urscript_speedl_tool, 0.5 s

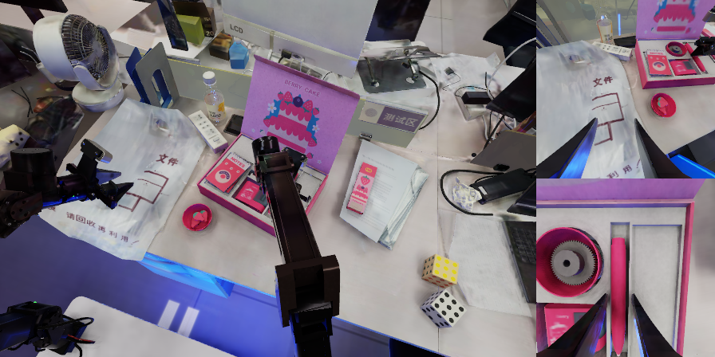R 39 686 380, 19 93 32, 86 0 -51, 31. L -364 585 357, 47 64 60, 79 0 -61, 47. Camera 756, 0 85 52, 100 0 0

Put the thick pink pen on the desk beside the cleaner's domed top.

speedl(in_tool([0.000, 0.001, 0.000, 0.00, 0.00, 0.00]), a=5) # right
rq_move(232) # right
speedl(in_tool([0.000, 0.000, 0.000, 0.00, 0.00, 0.00]), a=5) # left
rq_move(117) # left
